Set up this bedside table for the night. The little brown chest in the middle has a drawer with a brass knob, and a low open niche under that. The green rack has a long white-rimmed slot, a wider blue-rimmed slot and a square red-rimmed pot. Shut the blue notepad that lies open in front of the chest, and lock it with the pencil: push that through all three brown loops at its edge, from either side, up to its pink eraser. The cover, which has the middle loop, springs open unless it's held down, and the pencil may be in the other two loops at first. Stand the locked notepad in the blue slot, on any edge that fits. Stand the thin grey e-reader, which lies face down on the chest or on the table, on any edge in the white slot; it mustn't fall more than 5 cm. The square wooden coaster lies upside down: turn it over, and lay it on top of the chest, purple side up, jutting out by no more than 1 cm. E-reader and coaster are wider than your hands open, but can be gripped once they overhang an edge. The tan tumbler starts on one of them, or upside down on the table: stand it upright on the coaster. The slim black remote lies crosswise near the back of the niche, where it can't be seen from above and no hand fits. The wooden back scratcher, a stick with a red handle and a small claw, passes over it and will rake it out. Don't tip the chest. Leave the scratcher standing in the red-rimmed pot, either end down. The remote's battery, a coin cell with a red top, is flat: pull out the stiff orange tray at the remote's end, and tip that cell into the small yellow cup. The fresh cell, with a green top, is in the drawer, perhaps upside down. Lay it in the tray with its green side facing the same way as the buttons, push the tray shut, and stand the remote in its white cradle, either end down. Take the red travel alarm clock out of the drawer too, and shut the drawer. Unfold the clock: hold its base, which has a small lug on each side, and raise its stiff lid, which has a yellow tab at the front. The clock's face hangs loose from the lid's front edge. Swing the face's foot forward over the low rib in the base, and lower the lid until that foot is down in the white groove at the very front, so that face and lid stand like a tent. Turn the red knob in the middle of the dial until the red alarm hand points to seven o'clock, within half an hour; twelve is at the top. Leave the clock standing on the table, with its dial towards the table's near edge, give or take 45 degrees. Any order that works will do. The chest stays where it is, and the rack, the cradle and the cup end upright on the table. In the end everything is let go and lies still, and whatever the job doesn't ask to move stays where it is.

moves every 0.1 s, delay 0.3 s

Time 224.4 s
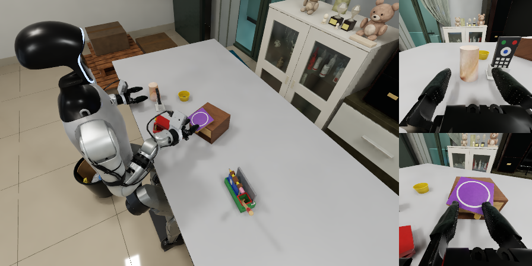C548 R499657409562522575577497437039e447649333 L436666470588500548548504412072e396646404

R502509497497501502500
R502509497497501502500
R502509497497501502500
R502509497497501502500
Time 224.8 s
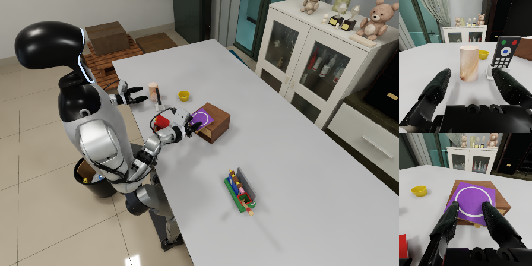C548 R501656411563521575577497437039e449649336 L436666470588500548548504412072e396646404

R501509497497501501500
R501509497497501501500
R501507497497501501500
R501505497497501502500
